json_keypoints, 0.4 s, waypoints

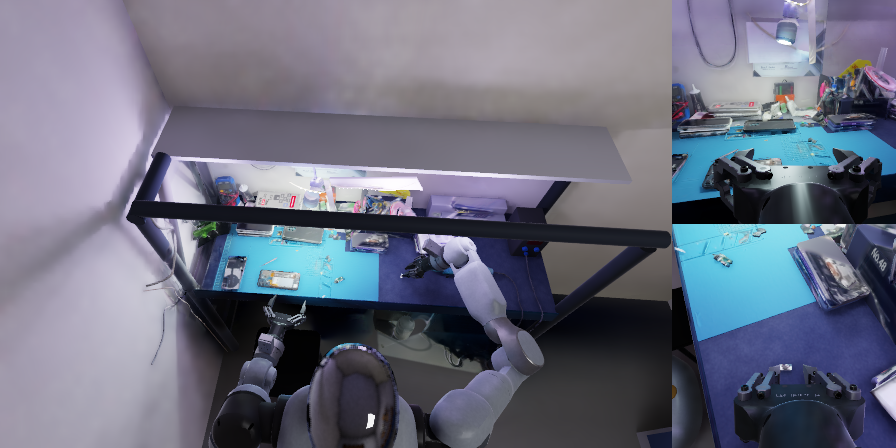R 601 -204 30, 18 46 -87, 93 -37 0, 30. L 424 208 127, 96 -17 -24, -17 -98 0, 102. Camera -100 19 1361, 56 4 -83, 7 -100 0
{"right": {"points": [579.3, -259.7, 134.4, 577.6, -195.1, 30.2, 624.4, -213.5, 30.2]}, "left": {"points": [309.2, 228.5, 156.2, 413.3, 148.4, 126.9, 434.4, 268.4, 126.9]}}

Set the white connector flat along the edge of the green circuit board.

{"right": {"points": [579.8, -258.8, 131.1, 577.9, -193.8, 27.1, 624.7, -211.9, 27.1]}}
